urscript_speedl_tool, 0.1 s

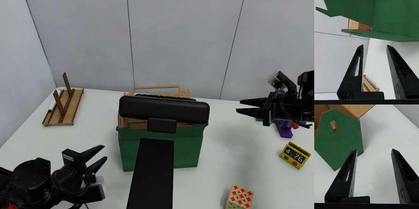R 259 395 476, -79 34 52, 56 4 83, 43. L -149 433 332, 54 18 82, 14 94 -30, 29. Camera 593, 0 63 78, 100 0 0

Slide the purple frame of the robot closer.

speedl(in_tool([-0.053, 0.075, -0.035, -0.59, -0.16, 0.29]), a=5) # right
rq_move(100) # right
speedl(in_tool([0.013, -0.029, 0.022, -0.38, 0.28, -0.49]), a=5) # left
rq_move(173) # left
